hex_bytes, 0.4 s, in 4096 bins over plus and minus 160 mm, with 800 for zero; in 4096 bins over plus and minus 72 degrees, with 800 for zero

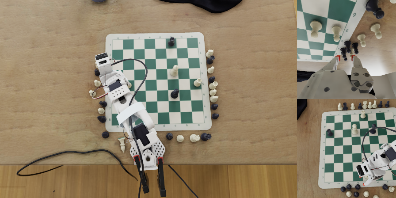R -127 650 212, -28 82 49, -93 -10 -36, 23. Camera 715, 1 98 21, 100 -1 0

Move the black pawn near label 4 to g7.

7DE8348557DA741710CA5
